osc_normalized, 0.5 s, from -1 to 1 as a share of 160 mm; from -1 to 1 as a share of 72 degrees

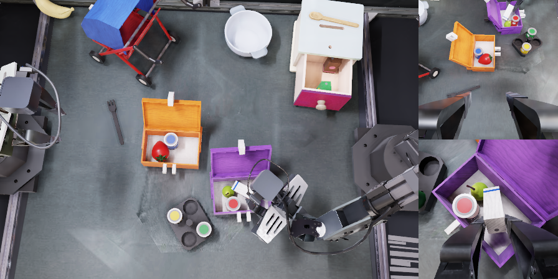R -85 -126 52, 35 55 -76, 82 -57 -3, 23. L 1 254 263, 2 -62 -78, -100 -2 -1, 42. Camera -196 -25 939, 26 0 -97, 4 -100 1

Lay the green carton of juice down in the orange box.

[0.000, -0.003, -0.003, -0.001, -0.008, 0.004, -0.20, 0.000, 0.000, 0.000, 0.000, 0.000, 0.000, -0.34]
